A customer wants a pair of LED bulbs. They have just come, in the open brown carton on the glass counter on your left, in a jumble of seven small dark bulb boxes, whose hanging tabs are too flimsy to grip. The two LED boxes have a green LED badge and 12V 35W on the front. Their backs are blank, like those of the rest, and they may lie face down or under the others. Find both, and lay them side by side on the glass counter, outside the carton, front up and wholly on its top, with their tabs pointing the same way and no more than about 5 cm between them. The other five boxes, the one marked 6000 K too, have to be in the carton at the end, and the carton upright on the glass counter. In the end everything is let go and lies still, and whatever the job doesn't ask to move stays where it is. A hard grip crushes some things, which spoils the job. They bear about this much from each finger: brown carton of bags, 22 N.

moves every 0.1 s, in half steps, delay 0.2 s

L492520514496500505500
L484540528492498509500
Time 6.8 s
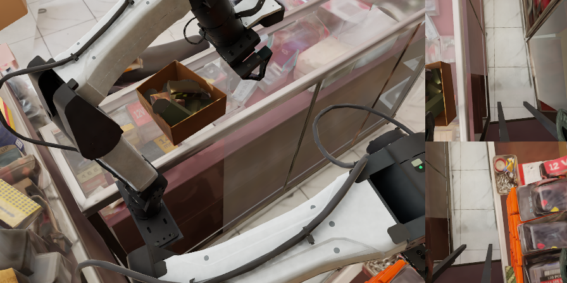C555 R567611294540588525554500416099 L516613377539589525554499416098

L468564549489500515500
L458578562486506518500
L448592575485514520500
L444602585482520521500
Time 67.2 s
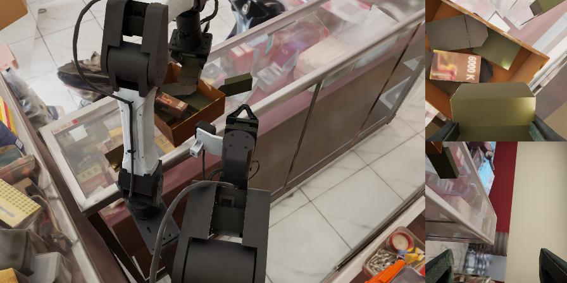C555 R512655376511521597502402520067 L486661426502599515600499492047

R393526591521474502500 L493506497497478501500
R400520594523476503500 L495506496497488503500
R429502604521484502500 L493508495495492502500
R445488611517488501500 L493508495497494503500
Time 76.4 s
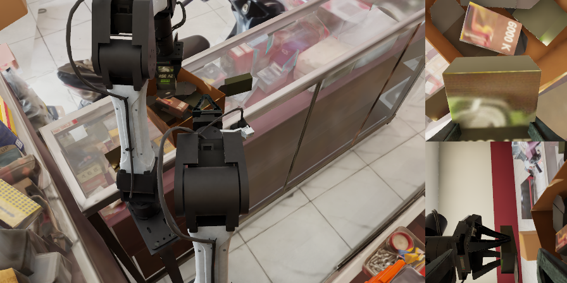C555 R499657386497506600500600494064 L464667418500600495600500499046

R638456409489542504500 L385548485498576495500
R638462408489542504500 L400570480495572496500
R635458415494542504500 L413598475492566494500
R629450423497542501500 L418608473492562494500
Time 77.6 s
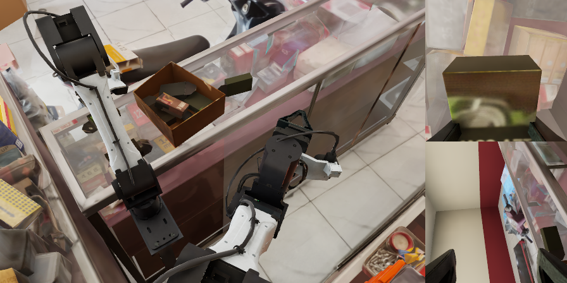C555 R545639358542516590493599485064 L413706413503600493570493428046

R501508503 L482526512504520502500
R501508503 L497516512501514503500
R501506503 L499506513501508503500
R502504501 L495502511
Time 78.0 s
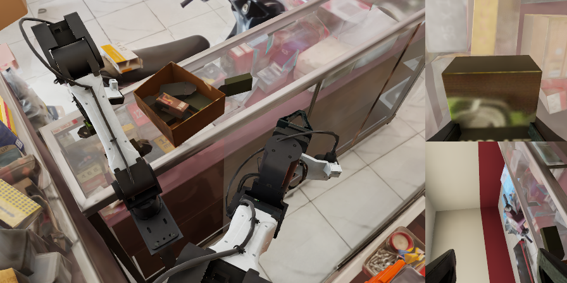C555 R545639358541517589493599485064 L409713414502600495559495419046

L493502510502502501534
L493504510502502501534
L493502510502502501517
L493502510
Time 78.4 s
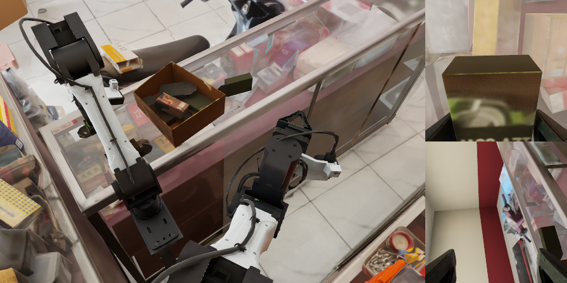C555 R545640358541517589493599484064 L409713414501600495558495419070

L493502510
L495502511
L496502509
L497500507
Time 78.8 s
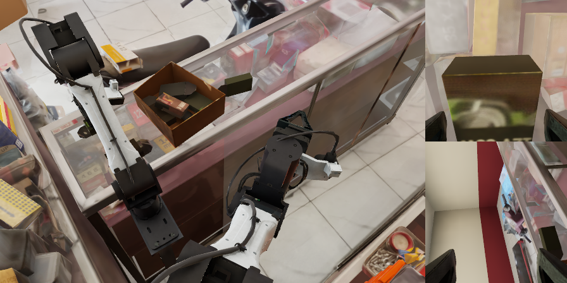C555 R545639358541517589493599484064 L409714414501600495558495418079

L498500506
hold
hold
hold
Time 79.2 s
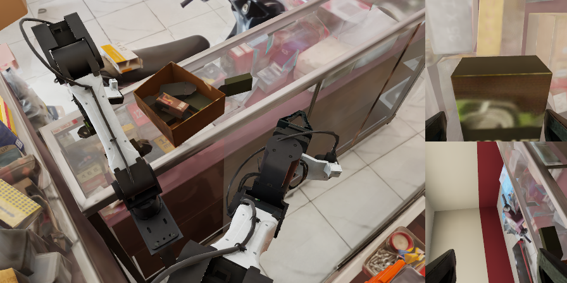C555 R545639358541517589493599484064 L408714415501600496557496418079

hold
L498478506501500503500
L494454513505500504500
L519428512506494502500
L545406507504486502500
L575378517508466501500
L599370517509448500500
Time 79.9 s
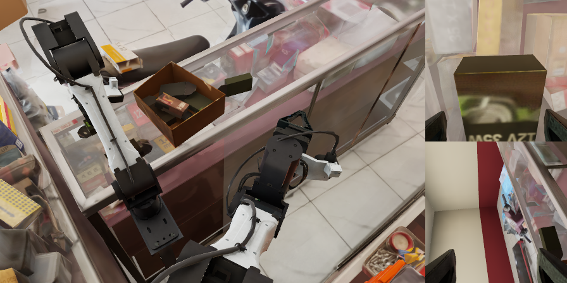C555 R545639358541517589493599484064 L410709416501600495558495419079

L627396514509424495490
L646424511507406490490
L658460508505390483479
L660480509504380480484
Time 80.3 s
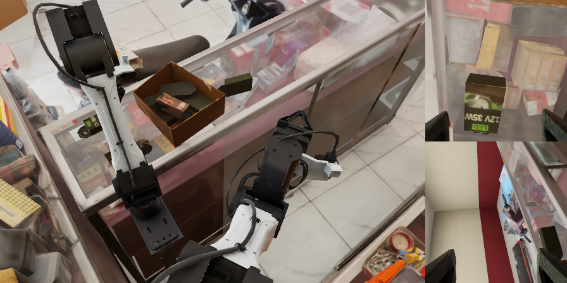C555 R545639358541517589493599484064 L427692422500600501576500435070

L659488510504374480476
L657486516504370480483
L654492517501368478478
L650502517497366477485
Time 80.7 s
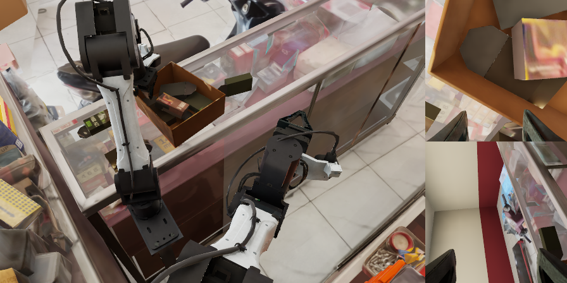C555 R545639358541517589493599484064 L454692426506600505598495481038

L645510524496370474487
L638520529495374472494
L610538528491388474500
L585546526492400479500
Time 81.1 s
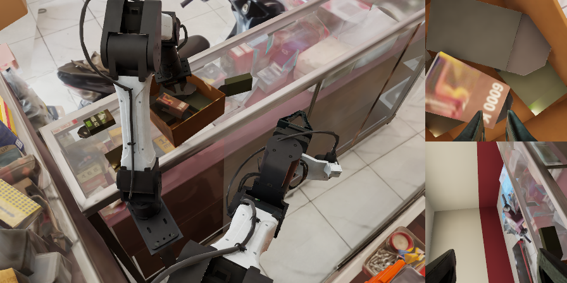C555 R545639358541517589493599484064 L479693432512599513592485536018

L542538518494424484500
L514528513496444489500
L495512507497464492500
L491504500497476497500
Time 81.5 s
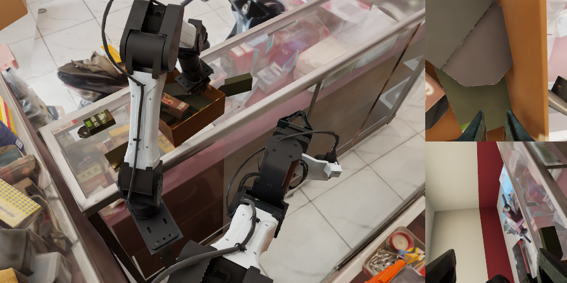C555 R545639358541517589493599484064 L489700435514598515572479566018

L493502497497486497500
L493500497498490499500
L493500497498492499500
L493500497498492499500
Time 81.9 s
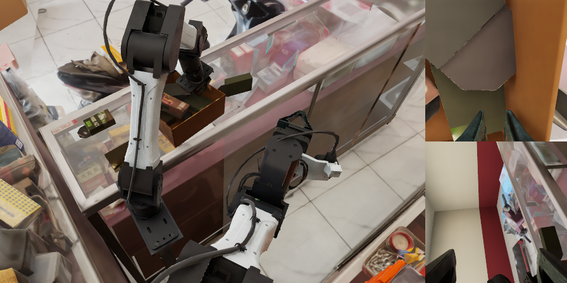C555 R545639358541517589493599484064 L489701436514598516565478573018

L493500497498492499500
L493500497498494499500
L493500497
L495502496
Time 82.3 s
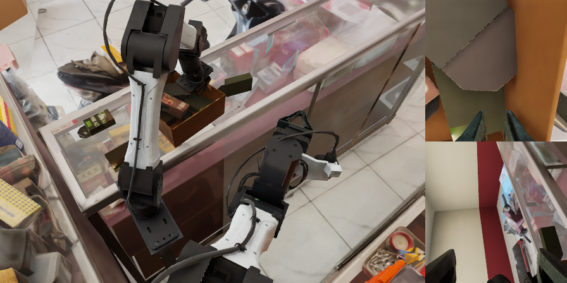C555 R545639358541517589493599484064 L489701436514598516564478574018

L500500496
L500500496
L500502496
L500502496
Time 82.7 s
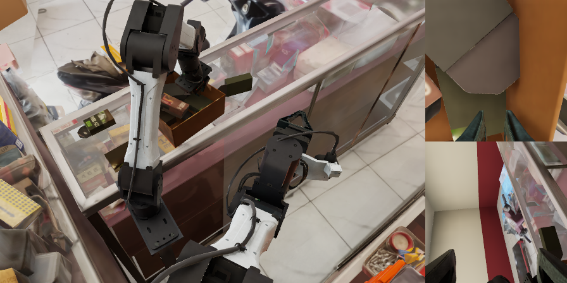C555 R545639358541517589493599484064 L488701436514598516562478575018

L500500496
L500500496
L500500496
L500500496
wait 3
L503506499
L503516497
L504526495497502501500
L506534496
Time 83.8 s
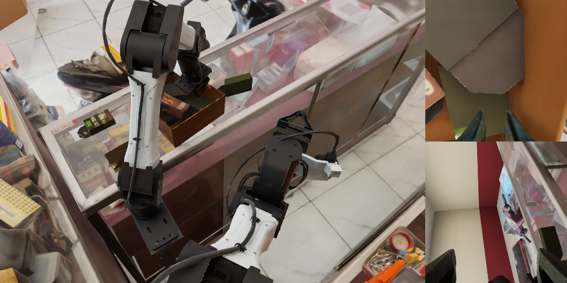C555 R545639358541517589493599484064 L488702435514598516562479575018

L507542499
L506546501
L506536502
L504526506500500500500
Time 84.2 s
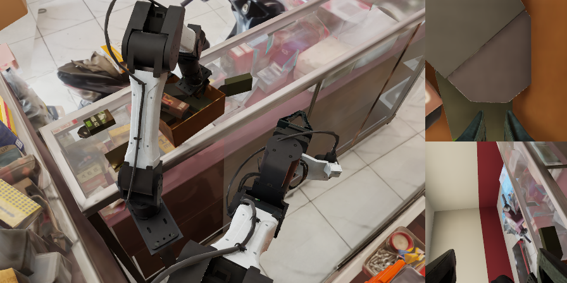C555 R545639358541517589493599484064 L488705435514598516562479575018

L505514509
L507508509
L504504491500500500506
L501500477500502500506
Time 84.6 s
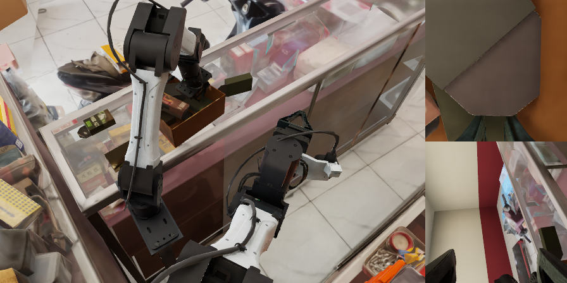C555 R545639358541517589493599484064 L488707436514598515562479575018

L500500474500500500509
L501496478500500500507
L501496487502500501510
L501496487502500501508
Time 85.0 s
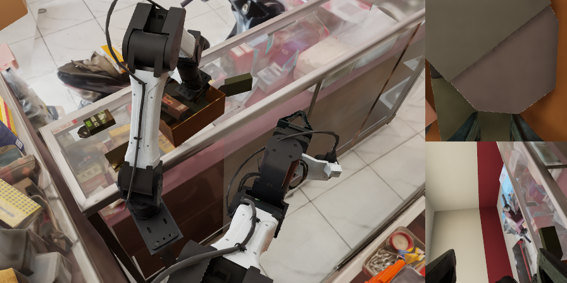C555 R545639358541517589493599484064 L488707433515598515562479575029

L501496487501500503510
L500496489499500502507
L499500497499500502510
L503502503501500503507
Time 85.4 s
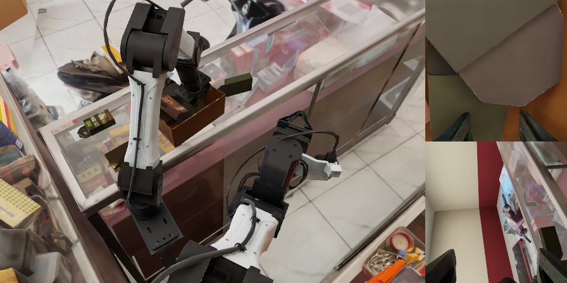C555 R545639358541517589493599484064 L488707431515598516562478575040

L503502503
hold
L499490502
L497478501502500501500
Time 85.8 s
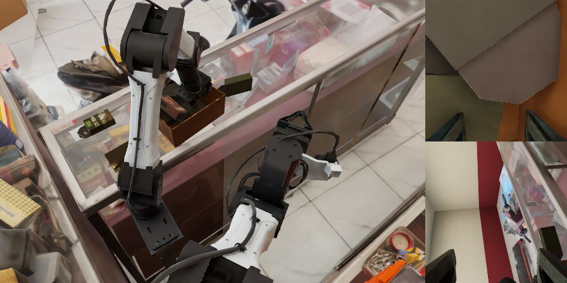C555 R545639358541517589493599484064 L488707431516597516562478575048

L498464506
L499450506506500502500
L503442508506500507500
L506436511505502509500
L504458506497500516500
L506476507495500522500
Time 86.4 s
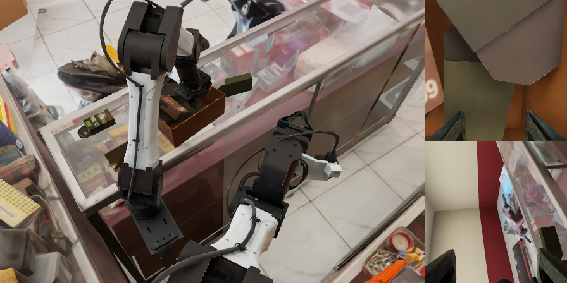C555 R545639358541517589493599484064 L487703428515598512562482576048

L505484509496500524513
L499492506494498524513
L492500509498496521520
L487504510502496516515
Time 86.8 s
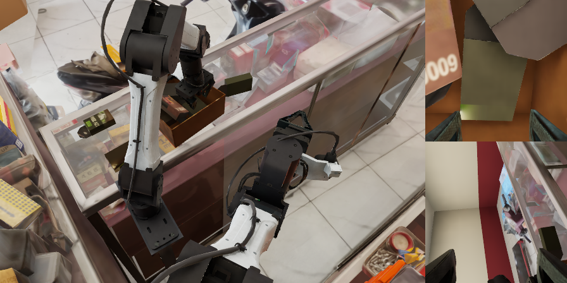C555 R545639358541517589493599484064 L488699425507600504564493576058

L490504513503496512507
L494502513503498508500
L497502512503498508500
L497502512501500507500
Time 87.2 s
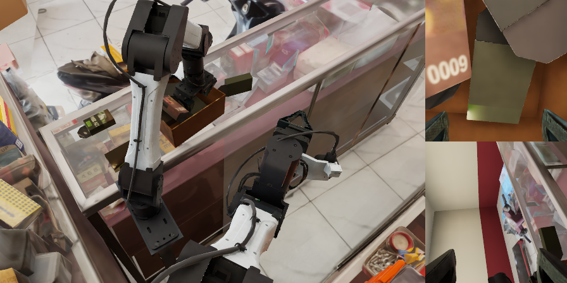C555 R545639358541517589493599484064 L486699424502600502563497577075

L497502512501500507500
L499502513504500506500
L501502513504500506500
L502500510
L501500507
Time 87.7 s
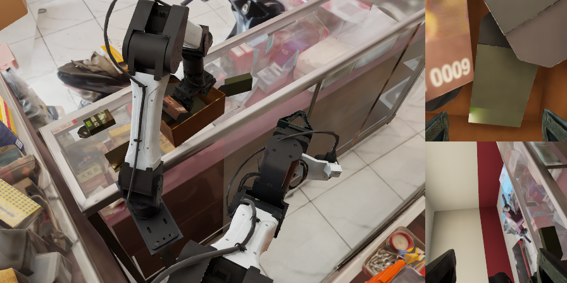C555 R545639358541517589493599484064 L486700424500600502563498578075

L500500504
hold
hold
hold
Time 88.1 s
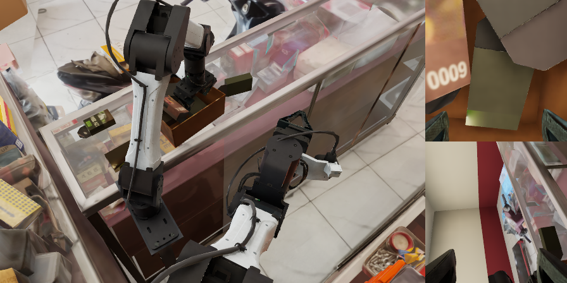C555 R545639358541517589493599484064 L486700425498600503563499578075

L504518486495508496500
L508534473491514496500
L515538471491524492500
L522538470492530488500
L519522476494526489500
L514510482493518491500
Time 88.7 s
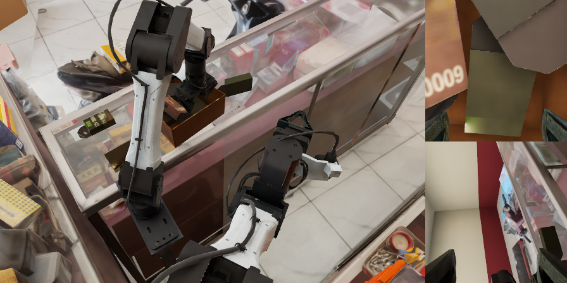C555 R545639358541517589493599484064 L487703425499600503568498573075

L510508482494510493500
L507508483494508493500
L507506483496506494500
L507506483496506494500
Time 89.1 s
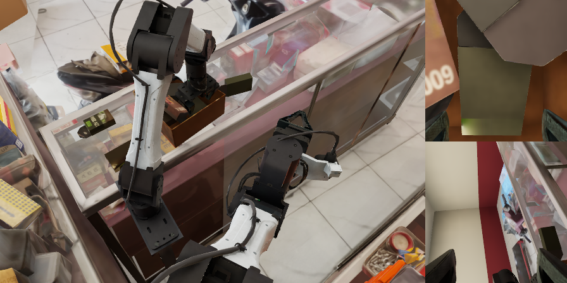C555 R545639358541517589493599484064 L488704425501600503572498570075

L507506483496506494500
L507506483496506494500
L505506485495504496500
L503504488
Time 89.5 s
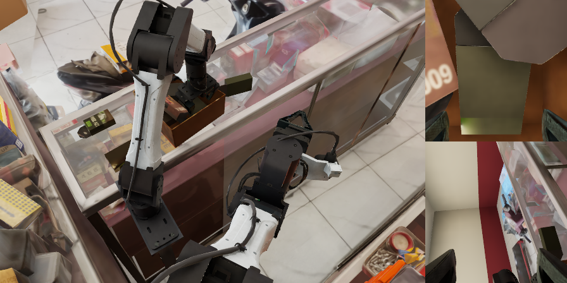C555 R545639358541517589493599484064 L488704425502600502572497569075

L502500494
hold
hold
hold
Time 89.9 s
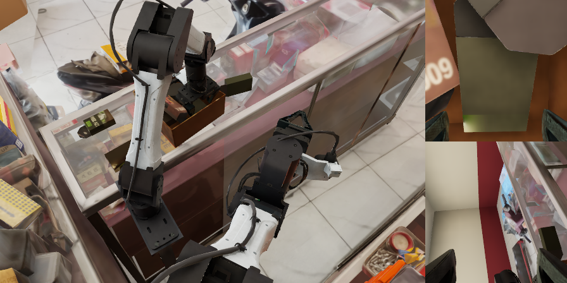C555 R545639358541517589493599484064 L489705423503600500573497568075

L500506500
L499512497
L498522495497500501500
L498532490
L499542493
L498548488495500502500
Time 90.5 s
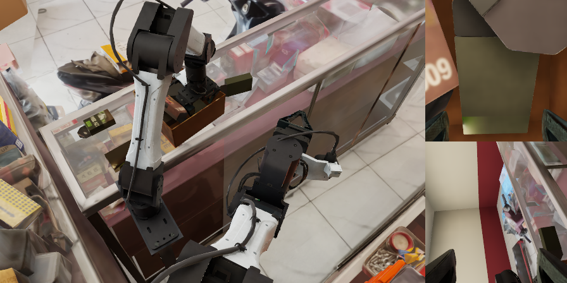C555 R545639358541517589493599484064 L489706423504600501573497568075

L500536496
L501524503499500502500
L501516507
L499510508
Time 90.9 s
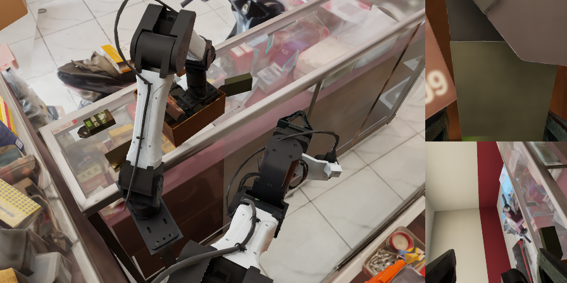C555 R545639358541517589493599484064 L489711422503600500574498568075

L499510506
L499508506
L499508506500498500474
L499508506500498500474
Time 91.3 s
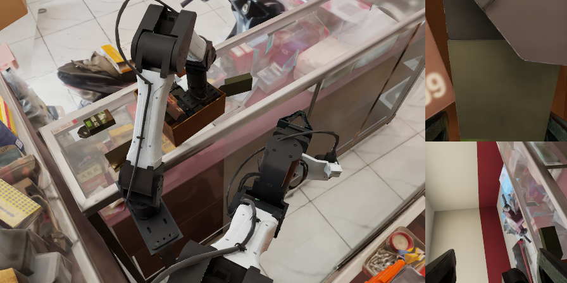C555 R545639358541517589493599484064 L489711422504600500574497568075

L498508506500498500488
L498508506
L498508506
L498508506
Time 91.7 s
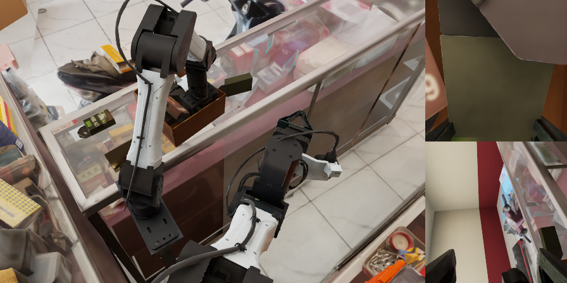C555 R545639358541517589493599484064 L490711423504600500574497567054

L497508503499500502506
L498508499
L496508498
L494508498
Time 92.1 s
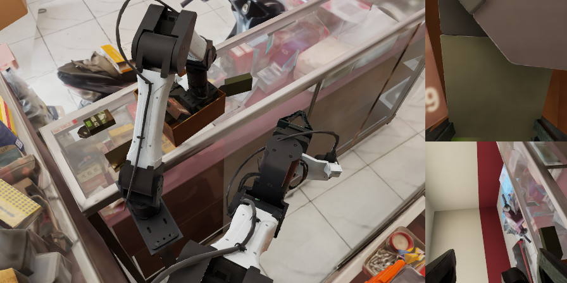C555 R545639358541517589493599484064 L490711424505600501574496567054

L494508498
L495508496
L495508496
L495508496
L495508496
L495508496
L495508496
L495508496
L495508496
L495508496499498502504
L495508496
L495508496
L495508496
L495508496
